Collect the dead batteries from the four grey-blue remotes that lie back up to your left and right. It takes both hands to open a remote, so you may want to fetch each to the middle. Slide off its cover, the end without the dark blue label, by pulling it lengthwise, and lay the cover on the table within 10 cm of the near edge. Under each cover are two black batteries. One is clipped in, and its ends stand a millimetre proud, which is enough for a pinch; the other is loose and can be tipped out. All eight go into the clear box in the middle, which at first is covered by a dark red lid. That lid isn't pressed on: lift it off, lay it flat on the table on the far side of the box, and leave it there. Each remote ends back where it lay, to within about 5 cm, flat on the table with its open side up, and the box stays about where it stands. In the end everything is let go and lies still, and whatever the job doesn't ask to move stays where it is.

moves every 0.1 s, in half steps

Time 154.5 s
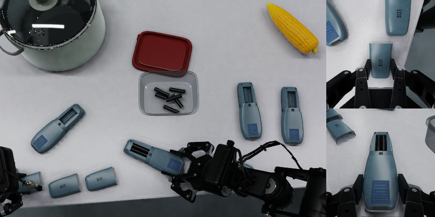C572 R500713286424557531462500407052e596637251 L416715272519598506531500405046e398590256

L500484500500500500509
L500472498
L510456503500492502500
L523446509500486502500
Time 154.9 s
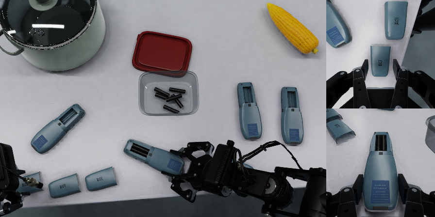C572 R500713286424557531462500407052e596637251 L419708273519598506533500406051e398586255

L546462520500480502500
L559484524498476504500
L566494523496480503500
L566498523496480503500
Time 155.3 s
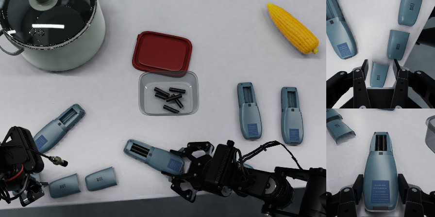C572 R500713286424557531462500407052e596637251 L430705278515599507550499413051e401584258

L568500523495478505500
L570502519496478503500
L570502519496480503500
L568502519493478505500
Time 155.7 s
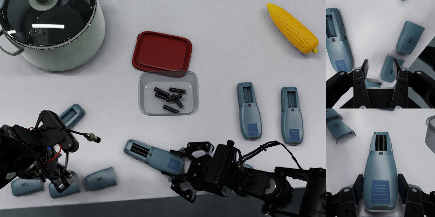C572 R500713286424557531462500407052e596637251 L444704283511599507565498424051e408586265

L570502521495478505500
L570502521496478503500
L568502521496480503500
L567502525495478505500
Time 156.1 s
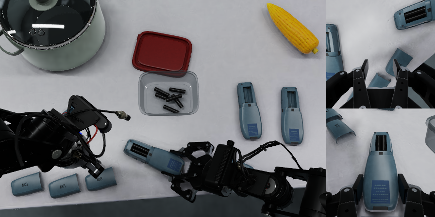C572 R500713286424557531462500407052e596637251 L458704288507600505578498437051e419590272

L568502523495478505500
L570502523495478505500
L568502523495478505500
L569506525498480504500
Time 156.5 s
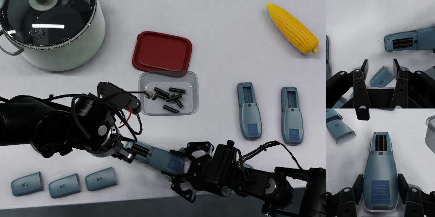C572 R500713286424557531462500407052e596637251 L471705293502600502588499452051e432593277

L564508522498480504500
L555510515498484504500e575506510
L530508506498492504500e556492505
L513514508
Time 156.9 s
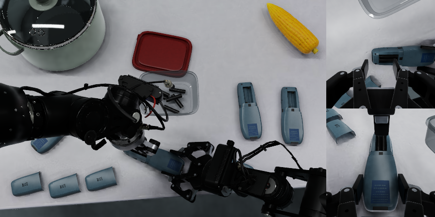C572 R500713286424557531462500407052e596637251 L481706296501600501592500461051e443595279

L510524503500498502500
L510528497
L506526497
L502516496
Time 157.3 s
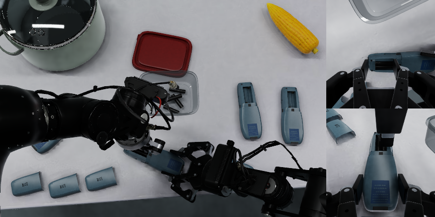C572 R500713286424557531462500407052e596637251 L483711296500600501592500462051e447598279

L503508492e516498500
L507506493e520496499
L508504497
L508504497
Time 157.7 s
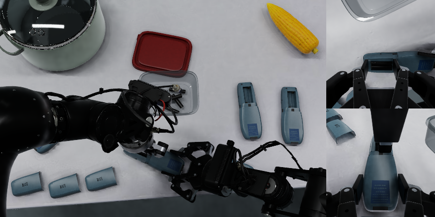C572 R500713286424557531462500407052e596637251 L485712295500600500592500462051e449599279

L508504497
L502504498
L498504498
L499504496
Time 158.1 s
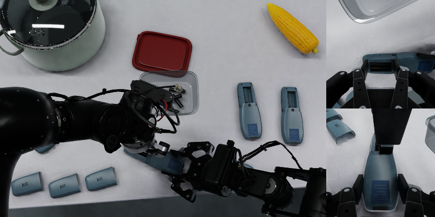C572 R501713286424557531462500407052e596637251 L485712295500600501592501462051e450599279

L499504496
L499504496
L499502496
L499502496
L499502496
L499502496
L501502496
L498504498
L496504498
L497504496
L497502496
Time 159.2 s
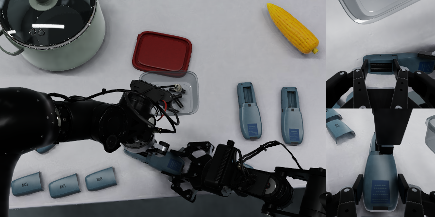C572 R501713286424557531462500407052e596637251 L485712296500600501592501462051e450599279

L497502496
L497502496
L497502496
L497502496
L497502496
L497502496
L497502496498498500483
L497502496498498500483
L492498497500498500488
